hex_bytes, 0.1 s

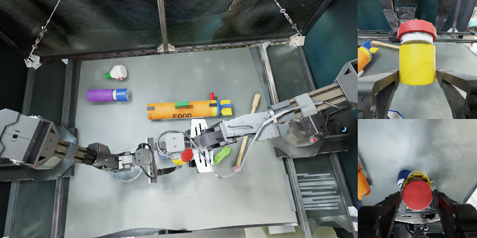R 19 685 115, -42 91 -6, 10 -2 -99, 52. L -11 748 110, 99 13 10, 11 -1 -99, 52. Camera 835, -1 95 32, 100 1 0

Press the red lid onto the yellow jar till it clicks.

8068007E38008008006C37EE8027F58008008006A7
